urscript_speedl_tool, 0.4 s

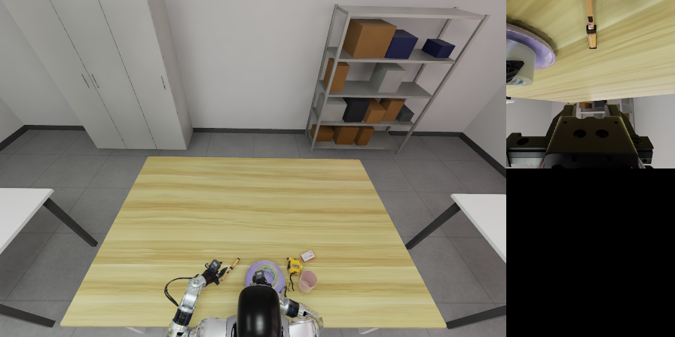R 42 1090 354, -18 62 76, -97 1 -24, 27. L -119 1011 370, 55 51 66, -77 0 64, 31. Camera 1144, 1 71 71, 100 -2 0

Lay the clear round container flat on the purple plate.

speedl(in_tool([0.002, -0.001, 0.002, 0.00, 0.00, 0.00]), a=5) # right
rq_move(255) # right
speedl(in_tool([0.000, 0.000, 0.000, 0.00, 0.00, 0.00]), a=5) # left
rq_move(159) # left
